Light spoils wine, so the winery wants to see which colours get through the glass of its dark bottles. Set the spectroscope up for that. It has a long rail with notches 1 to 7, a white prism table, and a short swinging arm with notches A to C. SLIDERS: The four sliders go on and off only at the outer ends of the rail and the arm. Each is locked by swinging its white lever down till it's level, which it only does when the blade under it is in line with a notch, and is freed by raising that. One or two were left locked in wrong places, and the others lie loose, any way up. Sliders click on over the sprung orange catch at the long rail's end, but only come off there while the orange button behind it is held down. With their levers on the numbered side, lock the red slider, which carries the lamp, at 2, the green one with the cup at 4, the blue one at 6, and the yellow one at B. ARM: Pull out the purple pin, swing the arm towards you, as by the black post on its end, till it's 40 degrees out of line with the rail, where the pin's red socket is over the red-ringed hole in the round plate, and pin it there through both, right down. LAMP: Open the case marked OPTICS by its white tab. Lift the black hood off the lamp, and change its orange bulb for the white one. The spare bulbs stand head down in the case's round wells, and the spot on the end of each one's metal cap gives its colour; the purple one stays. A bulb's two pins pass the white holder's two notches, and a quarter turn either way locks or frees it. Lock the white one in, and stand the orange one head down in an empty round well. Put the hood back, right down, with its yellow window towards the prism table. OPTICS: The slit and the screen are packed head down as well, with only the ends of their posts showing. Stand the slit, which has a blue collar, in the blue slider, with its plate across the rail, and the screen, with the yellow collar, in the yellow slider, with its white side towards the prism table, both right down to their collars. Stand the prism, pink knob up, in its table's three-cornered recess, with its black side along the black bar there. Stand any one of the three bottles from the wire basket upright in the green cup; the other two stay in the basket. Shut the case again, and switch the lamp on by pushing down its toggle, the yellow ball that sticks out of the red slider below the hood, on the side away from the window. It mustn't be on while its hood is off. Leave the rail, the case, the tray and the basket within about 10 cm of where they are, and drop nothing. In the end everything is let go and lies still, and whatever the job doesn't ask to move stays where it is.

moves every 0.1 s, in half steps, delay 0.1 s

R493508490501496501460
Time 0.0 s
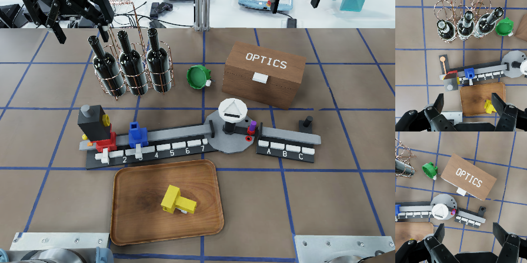C557 R551580379503600506599496516088 L440586361502600499600498501088

R486518480503492503460
R466542450505482506460
R448564422510472510490
R430588393512462513469
R416606373517456515485
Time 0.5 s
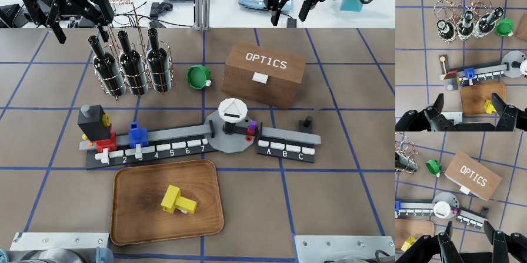C557 R547585372500600508597499524048 L440586361502600499600498501088

R409618360518452516500
R404624351519448518500
R401628349519446518500
R401630346519446518500
R400630344518446519500
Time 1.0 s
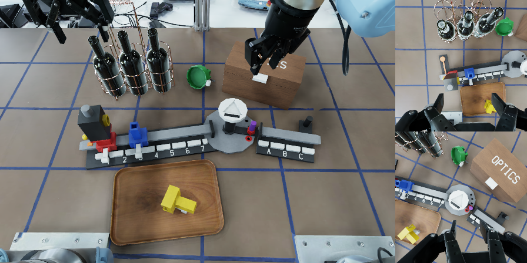C557 R533603351488598515587503548047 L440586361502600499600498501088

R400630344518446519500
R400630344518446519500
R400630344518446519500
R400630344519446518500
R401630343519446518500
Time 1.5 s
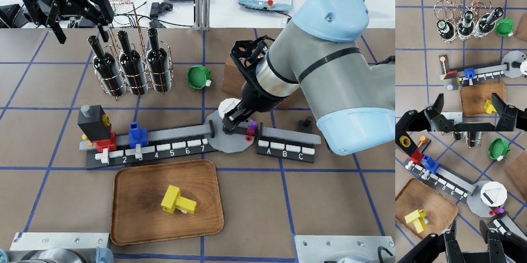C557 R518623328474595519570505571047 L440586361502600499600498501088

R401628343519446518500
R401628343519446518500
R405622347518448519500
R409618354516450517500
R427596379514458515500
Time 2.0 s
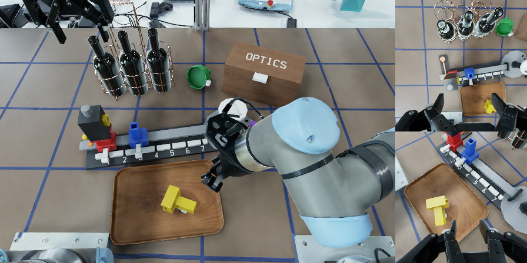C557 R503643306460590519547503588047 L440586361502600499600498501088

R443574405511468512500
R464548435507478507500
R480528461504488504500
R488514478501494501500
R495508489
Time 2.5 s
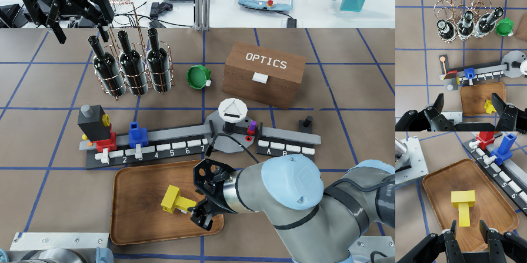C557 R496651295453587517535501594047 L440586361502600499600498501088

R497504494
hold
hold
hold
hold
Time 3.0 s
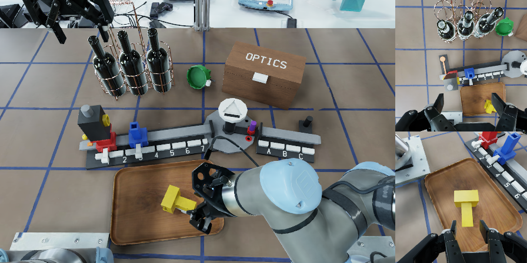C557 R495652294453587517535501594047 L440586361502600499600498501088

hold
R499498501501500501500
R497496503503500503500
R497496503
R499496501
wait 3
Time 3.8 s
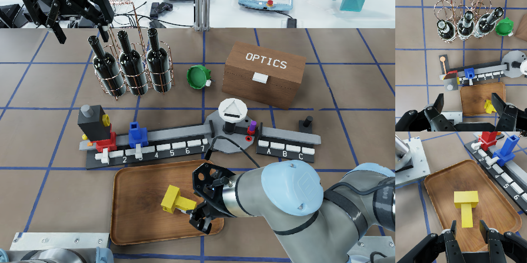C557 R495652294452586517535500594047 L440586361502600499600498501088

hold
hold
R500500500499498499500
hold
hold
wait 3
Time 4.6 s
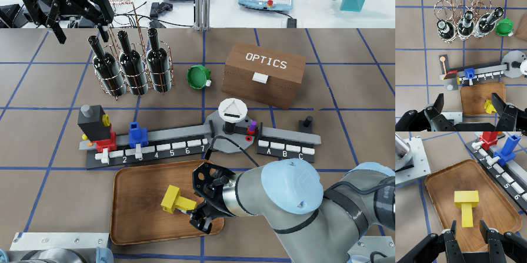C557 R495652294453587517534501594047 L440586361502600499600498501088

hold
hold
hold
R499502501
hold
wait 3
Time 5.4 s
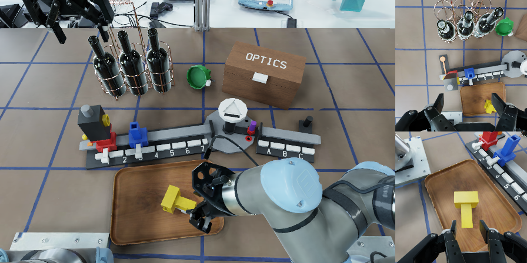C557 R495652294453586517534501594047 L440586361502600499600498501088

hold
hold
R493512501501502501500
R486526502
R474548508
R466566510
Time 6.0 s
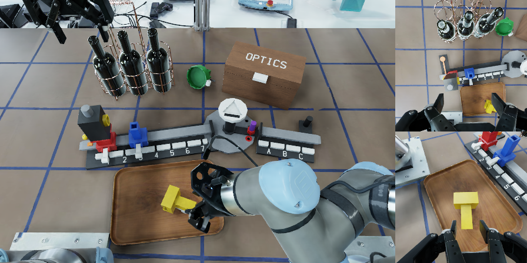C557 R494653294452586517534500594047 L440586361502600499600498501088

R466564510
R470558509
R479540506
R487524504
R494512503501500501460
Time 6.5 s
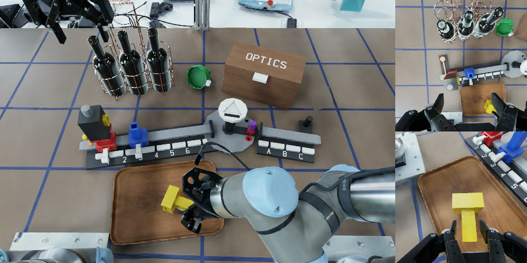C557 R490662296452586518535500594047 L440586361502600499600498501088

R496506501501500501460
R499502501501500501460
hold
R501502499500500500464
R501500499500500500476
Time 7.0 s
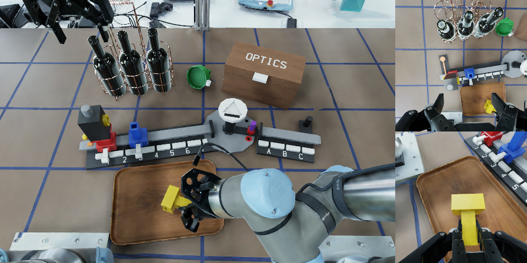C557 R489662296452586518535500594025 L440586361502600499600498501088

R501500499499500499476
R501500499499500499476
R501492499
R501482499
R500462500
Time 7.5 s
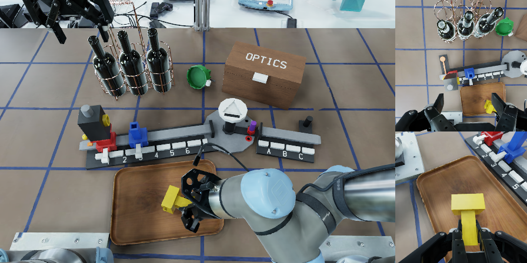C557 R489662296452586518535500594025 L440586361502600499600498501088

R499442501
R504420504500502500490
R510404505499504499490
R536416512489510494490
R565432519481516488490
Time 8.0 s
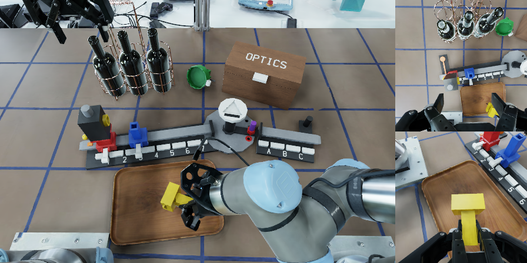C557 R490654296453586517535501594025 L440586361502600499600498501088

R587456525471522484490
R604474528465526481490
R612486529462528481490
R617492530461530479490
R618494529460530478490
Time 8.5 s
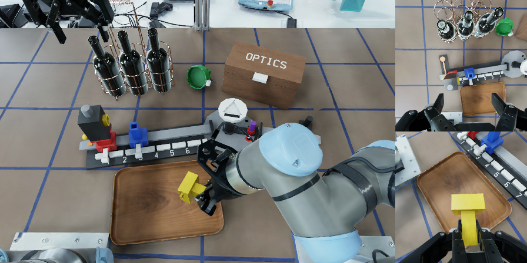C557 R505648300463593507548512587025 L440586361502600499600498501088

R619496530460532478490
R619496530460532478490
R619498530460532478490
R619498530460530478490
R619498530460530478490
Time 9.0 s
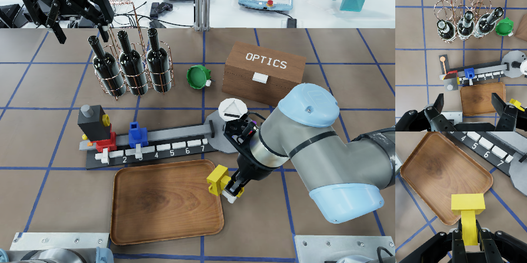C557 R523649304475596492563523574025 L440586361502600499600498501088

R619498530460530478490
R621498532460530478490
R621498532460530478490
R621498532460530478490
R621498532460530478490
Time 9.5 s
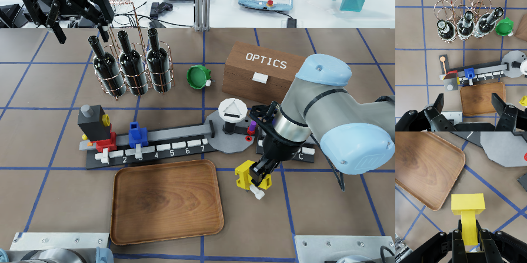C557 R541649308483595474577529557025 L440586361502600499600498501088

R621498532460530478490
R621498532460532478490
R621498532460532478490
R621498532460532478490
R621498532460530478490
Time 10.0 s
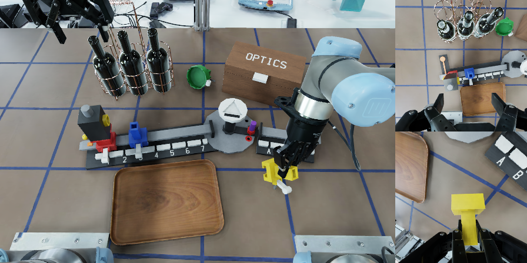C557 R558649313489589457588529538025 L440586361502600499600498501088

R621498532458530476490
R621498532458530476490
R621498532458530476490
R621500532460530478490
R621500532460530478490
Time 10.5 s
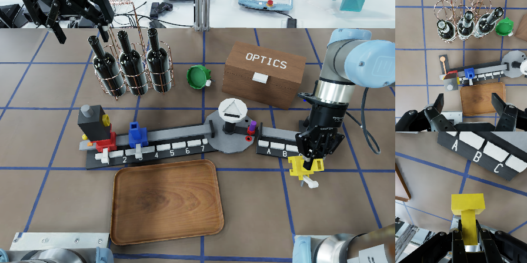C557 R576649317491579440596524517025 L440586361502600499600498501088

R621500532460532478490
R621500532460532478490
R621498532458532476490
R621498532458530476490
R621498532458530476490
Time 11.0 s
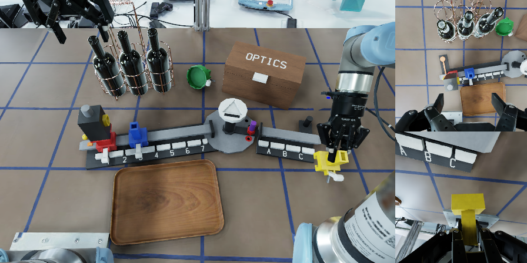C557 R594649321488566426599514497025 L440586361502600499600498501088

R612504540461528479490
R602510547464526479490
R569524564474520487490
R539534579482514490490
R513544592489508494490
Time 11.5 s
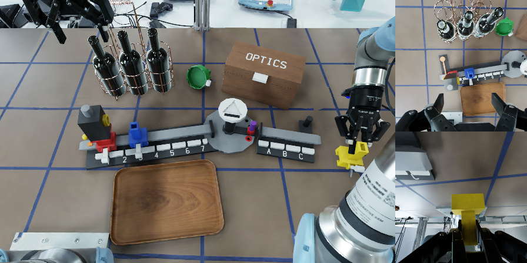C557 R608651328483553417598502482025 L440586361502600499600498501088

R496550600494504497490
R487548592
R485542580
R488530558
R492518538
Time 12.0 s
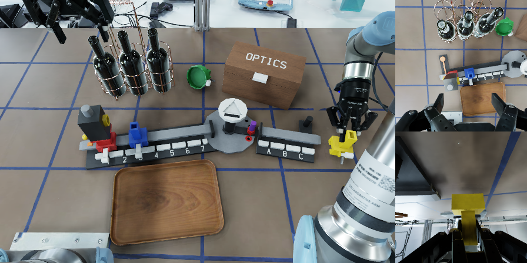C557 R607657341483551415598501480025 L440586361502600499600498501088

R495510521
R497504511
R500502506
hold
hold
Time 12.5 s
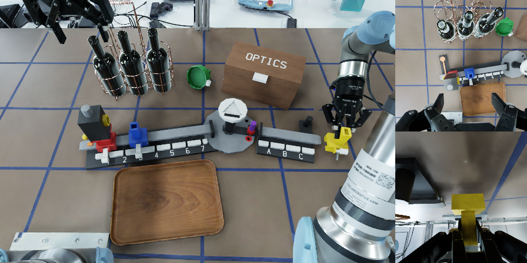C557 R607659344483551416598501480025 L440586361502600499600498501088

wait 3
R494498500501500499490
R489498503
R482496504503498497490
R476496504
R472496505
R469498505
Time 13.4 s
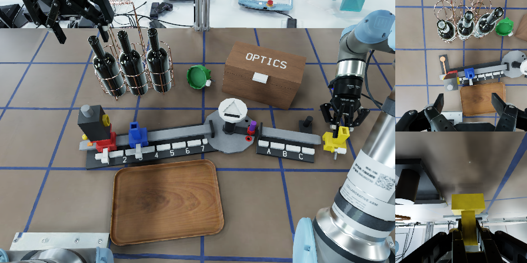C557 R605658345484552416598500481025 L440586361502600499600498501088

R464498506
R463498507
R460498507
R459498509
R456500509
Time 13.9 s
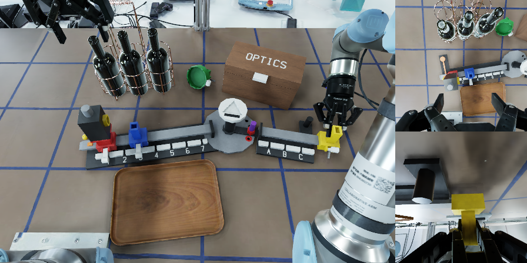C557 R599658345484552416598500481025 L440586361502600499600498501088

R454500510
R454500510
R453500509
R453500509
R453500509
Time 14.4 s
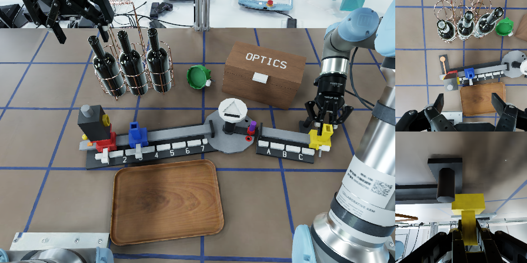C557 R593658347484552416598500481025 L440586361502600499600498501088

R456500509
R459500509
R469500508
R479500504
R486500502
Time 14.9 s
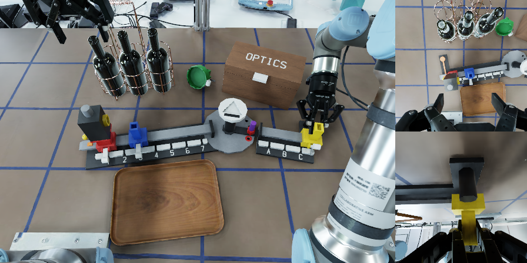C557 R587658348484552416598499481025 L440586361502600499600498501088

R490500501
R494500500
R494500500
R496500498
hold
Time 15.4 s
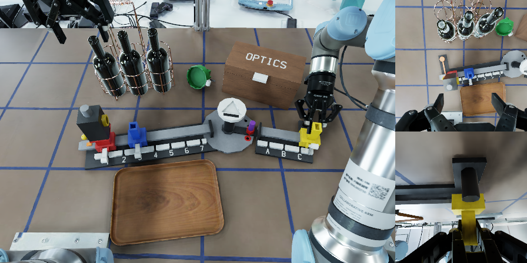C557 R586658348484552416598500481025 L440586361502600499600498501088

hold
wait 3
R500500500500500500522
R500500500500500500521
R501496507500500500521
R502492514500500500521
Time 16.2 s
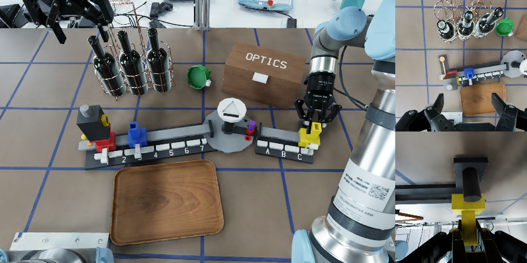C557 R586658348484552416598500481026 L440586361502600499600498501088

R506480533501500499520
R510470551
R510468551514500498500
R510470546523500495500
R506478527543500493500
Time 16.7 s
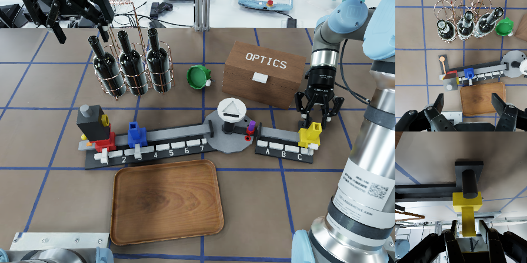C557 R587655353484554417598499481046 L440586361502600499600498501088

R504482513561500489500
R502488496582500485500
R499490487598500482500
R499490482610500479500
R498490480617500478500
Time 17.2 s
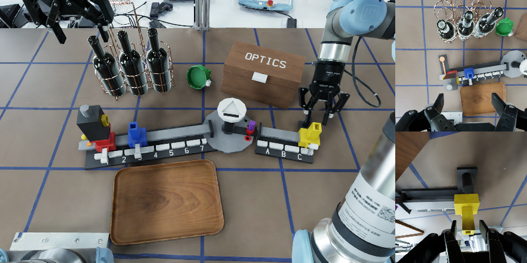C557 R587653353489582443598500481046 L440586361502600499600498501088

R498488480610500479500
R499488482601500482500
R500500486578500484500
R500512489558500489500
R500536494537500493500
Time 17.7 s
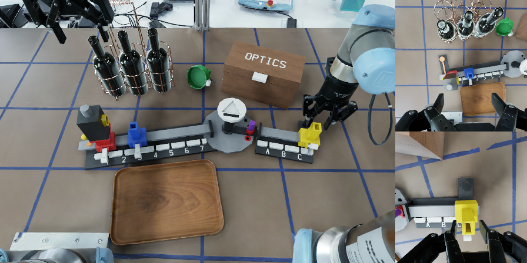C557 R587653351498600491598500481046 L440586361502600499600498501088

R501558499523500495500
R503562500511500497500
R501562501506500497500
R501544501503500500485
R501528501501500499485
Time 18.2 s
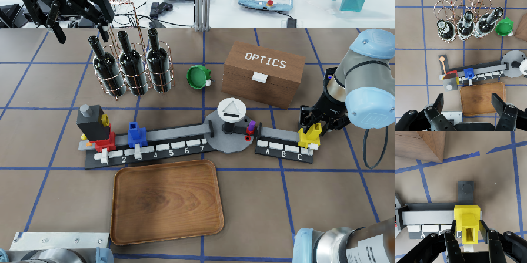C557 R586661350500600500598500481046 L440586361502600499600498501088

R501514501501500499485
R501506501
R501504501500500500494
hold
hold
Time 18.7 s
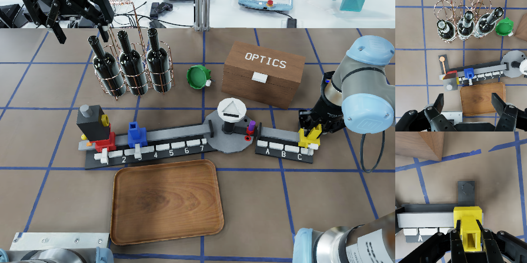C557 R586663350500600500598500481031 L440586361502600499600498501088

hold
R496498504
R487498504
R464498509
R443498513
R423498515
R412498517
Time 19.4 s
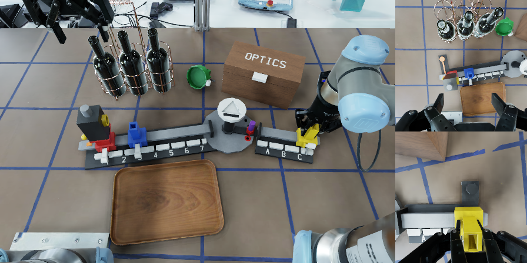C557 R582663351500600500598500481031 L440586361502600499600498501088

R419500516
R430500514
R446500510
R456498509
R469498505
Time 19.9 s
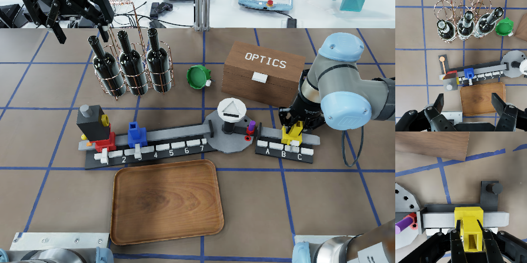C557 R571663353500600500598500481031 L440586361502600499600498501088

R480498502
R490498501
R494500500
hold
hold
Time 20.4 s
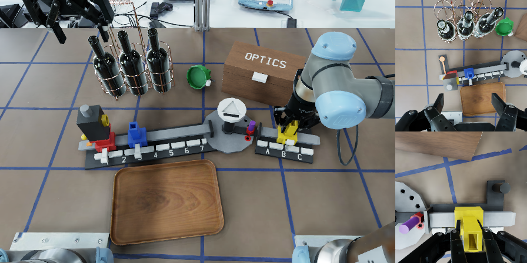C557 R569663354500600500598500481031 L440586361502600499600498501088

hold
hold
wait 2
R500488500500500500515
R500478500500500500515
R501454501500500500515
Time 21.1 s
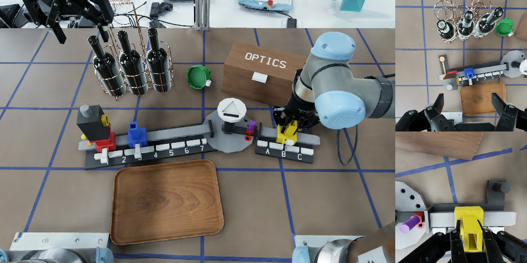C557 R569662353500600500598500481031 L440586361502600499600498501088

R501432501501500499515
R500398500501500499461
R500372500501500499460
R499370490500500500460
R496376482500500500460
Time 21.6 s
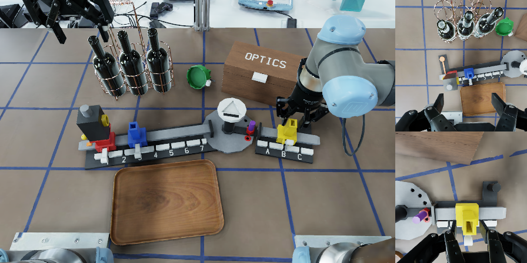C557 R569649354500600500598500481035 L440586361502600499600498501088

R493408455500500500465
R489438430500502500481
R489484428500502500494
R489520430500502500494
R493566449
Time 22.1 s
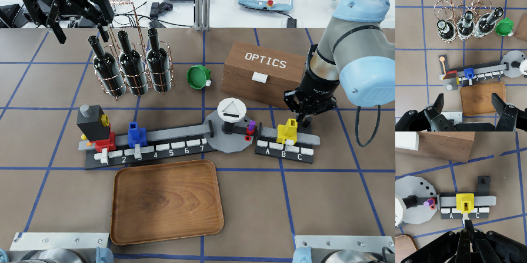C557 R568639346500600500598500480000 L440586361502600499600498501088

R495600466
R498602480
R497596489
R499568493
R499544496
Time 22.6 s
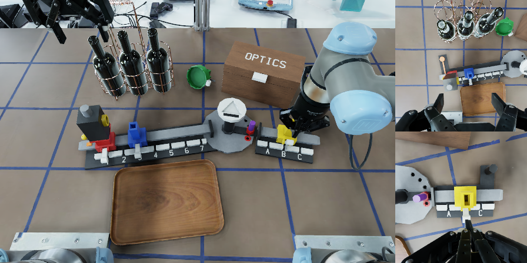C557 R567651342500600500598500480000 L440586361502600499600498501088

R499528490
R496522484
R495520477
R494522470
R494526467
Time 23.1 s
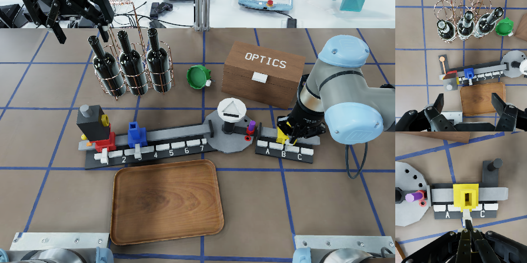C557 R567656340500600500598500480000 L440586361502600499600498501088

R494528467
R495536472
R495540477
R496538484
R497534489
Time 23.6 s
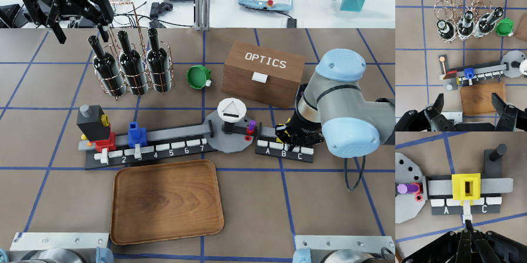C557 R566661336500600500598500480000 L440586361502600499600498501088

R499524493
R499516496
R500510497
R500506497
hold
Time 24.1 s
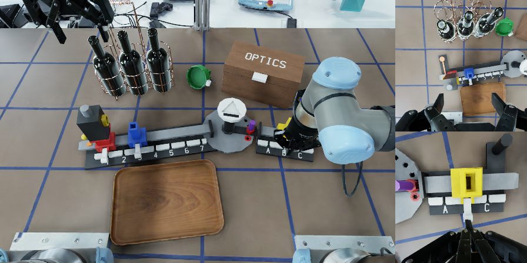C557 R566664335500600500598500480000 L440586361502600499600498501088

hold
hold
hold
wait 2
R500486500 L514506500500506500460
R500472500 L527512502499512501460
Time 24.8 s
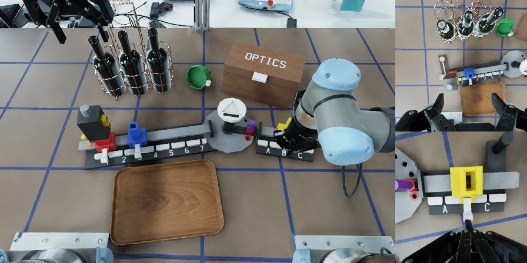C557 R566664335500600500598500480000 L440586361502600499600498501088

R501436501500500500538 L565528505496530501460
R501404504501502501538 L600544507494548503490
R507384513500510503538 L638558510491566503462
R512372519498518504538 L667568513490578504477
R530394540496542507527 L685576515490588504491
